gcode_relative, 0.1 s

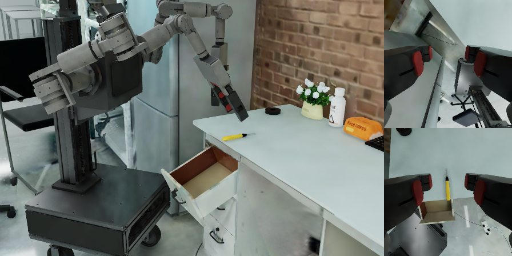R 567 84 123, 38 34 -86, 67 -74 0, 106. L 388 425 66, 1 -3 -100, 1 -100 3, 106. Camera 989 -1615 687, -32 88 -34, 94 34 0

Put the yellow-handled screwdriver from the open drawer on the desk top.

T1 G91 G1 X0.0 Y0.3 Z1.9 A0.0 B0.0 C0.0 S105.7
